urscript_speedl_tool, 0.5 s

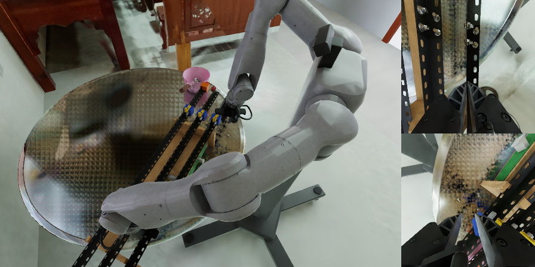R 120 827 726, -18 98 11, -98 -16 -14, 24. L -196 837 216, 3 100 5, 91 -1 -40, 2. Camera 940, 0 78 62, 100 0 0

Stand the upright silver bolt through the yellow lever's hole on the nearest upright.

speedl(in_tool([0.016, -0.037, 0.063, 0.03, -0.07, -0.68]), a=5) # right
rq_move(182) # right
speedl(in_tool([0.000, 0.000, 0.000, 0.00, 0.00, 0.00]), a=5) # left
rq_move(255) # left
